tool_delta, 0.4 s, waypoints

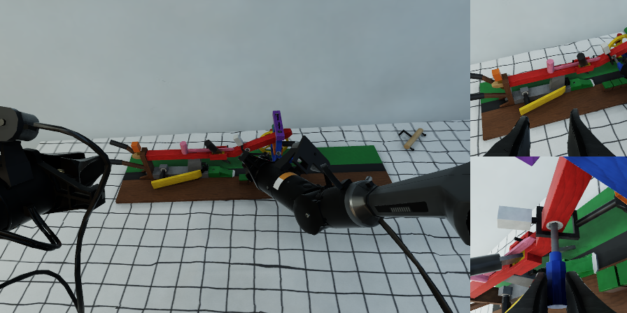R 9 452 439, -47 37 81, 62 79 0, 11. L -198 258 262, 25 46 85, 96 0 -28, 22. Camera 550, -4 70 72, 100 5 0

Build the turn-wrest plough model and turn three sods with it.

R504501504500500500489 L500500500500500500501
